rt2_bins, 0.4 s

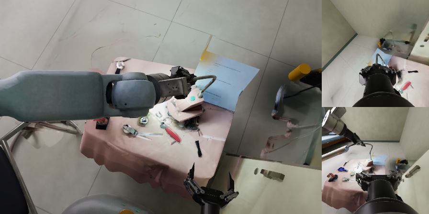R 427 -200 234, 82 14 -55, 15 -99 -2, 104. L 662 -59 264, 61 -36 -70, -76 -50 -41, 10. Camera 357 -67 949, 25 10 -96, 38 -93 0

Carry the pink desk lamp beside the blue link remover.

0 128 128 128 128 128 128 0 132 165 129 129 127 159 255
